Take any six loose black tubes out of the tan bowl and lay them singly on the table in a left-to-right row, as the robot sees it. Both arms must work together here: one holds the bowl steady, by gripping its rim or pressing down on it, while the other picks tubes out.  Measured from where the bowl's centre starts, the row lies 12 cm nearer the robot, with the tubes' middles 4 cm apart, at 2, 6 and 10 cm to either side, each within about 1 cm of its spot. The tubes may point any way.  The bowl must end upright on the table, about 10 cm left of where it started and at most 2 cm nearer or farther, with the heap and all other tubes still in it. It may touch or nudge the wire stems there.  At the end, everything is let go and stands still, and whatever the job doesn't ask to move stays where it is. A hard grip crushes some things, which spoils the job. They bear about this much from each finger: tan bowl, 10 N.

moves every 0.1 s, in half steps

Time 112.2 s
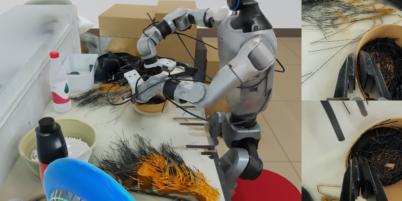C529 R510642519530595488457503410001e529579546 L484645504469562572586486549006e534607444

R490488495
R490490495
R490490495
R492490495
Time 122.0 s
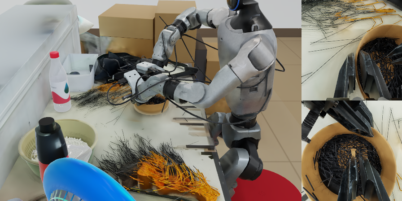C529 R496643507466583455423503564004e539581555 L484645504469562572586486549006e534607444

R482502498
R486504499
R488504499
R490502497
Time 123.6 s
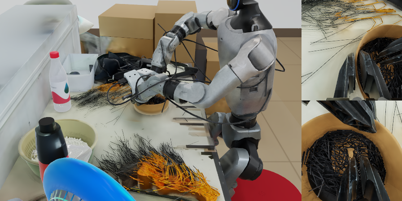C529 R495649508465583456424502564004e539585554 L484645504469562572586486549006e534607444

R492494497
R492494495
R492492495
R492494497
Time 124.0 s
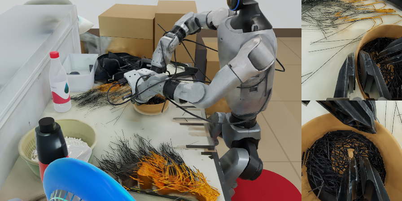C529 R495649507465583456423501564004e539585553 L484645504469562572586486549006e534607444

R494494497
R494496499
R496496498
hold
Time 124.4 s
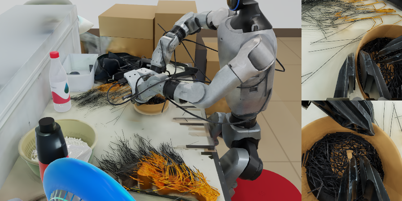C529 R494648507464582456423501564004e539585553 L484645504469562572586486549006e534607444

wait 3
R500502498
R501502494
R500504496
R500506500
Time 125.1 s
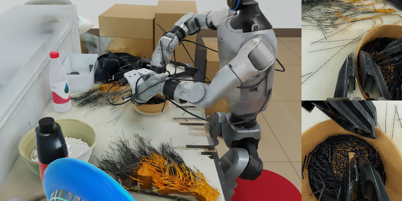C529 R494648506464582455423501564004e538586553 L484645504469562572586486549006e534607444

R500508502
R500510504
R502510504
R506512505
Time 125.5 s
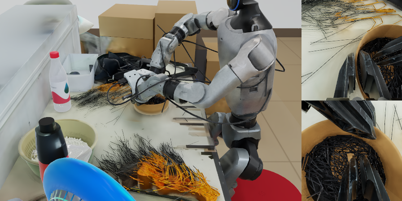C529 R494649506463582455423501564004e538586553 L484645504469562572586486549006e534607444

R506510503
R504508502
R504506504
R504506504
R504506502
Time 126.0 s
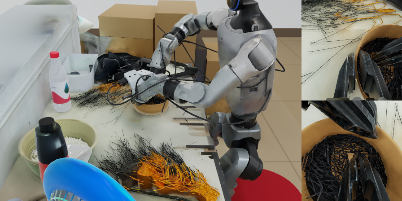C529 R494650506463581455423501564004e538587553 L484645504469562572586486549006e534607444

R504506504
R504506504
R504504502
R504504502
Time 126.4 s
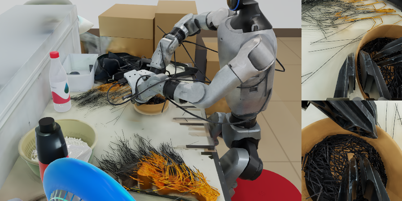C529 R494650506463581455423501564004e538587553 L484645504469562572586486549006e534607444

R504504502
R504504502
R504504502
R504502502
R504502502
R504502502
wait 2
R502504502
R500506502
R500506502
R500506502
R502504498
R502504498
R502504498
R502504500
R502504498
R502504498
R502504500
R502504498
R502504498
R502504498
R502504498
R502502498
R500500498
R502500498500498498496
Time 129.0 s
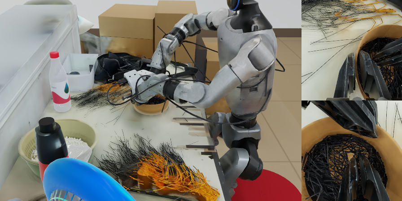C529 R494650506463581455423501564002e538587553 L484645504469562572586486549006e534607444

hold
hold
hold
hold
R498496500500500500508
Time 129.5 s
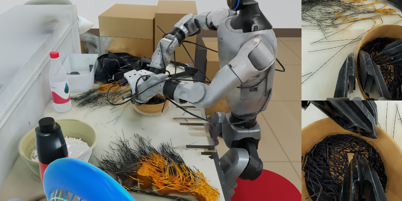C529 R494650506463581454423501564000e538587553 L484645504469562572586486549006e534607444

R498490500
R498478500
R498468500
R496470496
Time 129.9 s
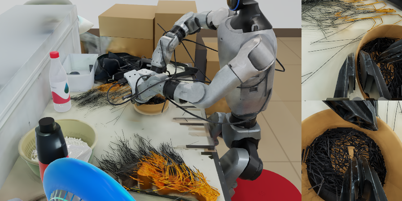C529 R496649508467584457423502564000e538585553 L484645504469562572586486549006e534607444

R492460483493500505500
R490452479493500507500
R492454481493500507500
R490466483493500507500
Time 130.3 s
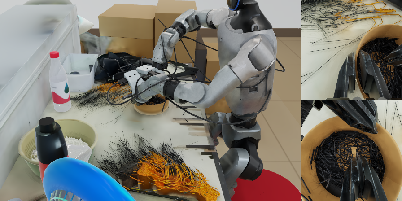C529 R497646507467584457423502564000e539583554 L484645504469562572586486549006e534607444

R487474485493500507500
R483478486495500510500
R483478486493498509500
R483478488493500509500
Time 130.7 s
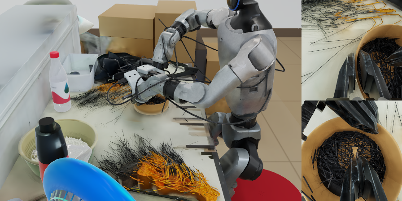C529 R497645507467584457423502564000e539582554 L484645504469562572586486549006e534607444

R483478488493500507500
R487482491495500506500
R493490493
R496496496
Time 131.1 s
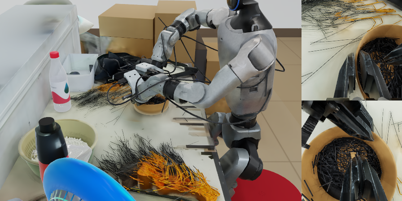C529 R495643506464582455423501564000e539582554 L484645504469562572586486549006e534607444

hold
hold
hold
R504488502
R507478507
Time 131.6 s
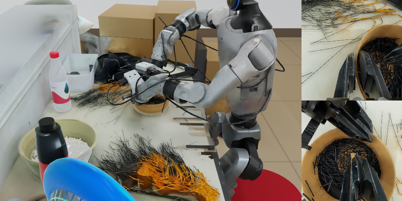C529 R495641506464582455423501564000e539581555 L484645504469562572586486549006e534607444

R513472507
R515472507
R512480503
R517490508
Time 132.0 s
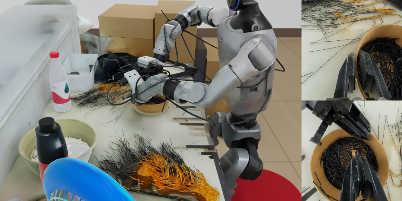C529 R497637507464582455423501564000e541578556 L484645504469562572586486549006e534607444

R523498514
R528500519
R529500515
R527500515
